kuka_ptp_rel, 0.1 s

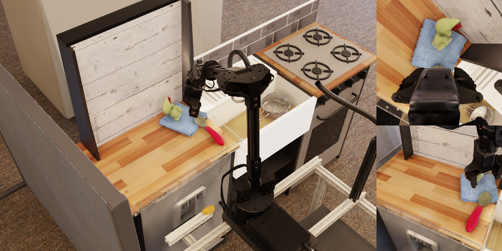R joints -17 13 20 3 44 -63, 335 -96 213, 22 -2 -98, 68 -71 17, 49. Camera -443 537 1134, 56 -44 -71, -62 -79 0

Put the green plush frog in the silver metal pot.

PTP_REL {A1 1.03, A2 0.49, A3 -1.22, A4 -0.02, A5 0.16, A6 2.64}
GRIP(49.4)
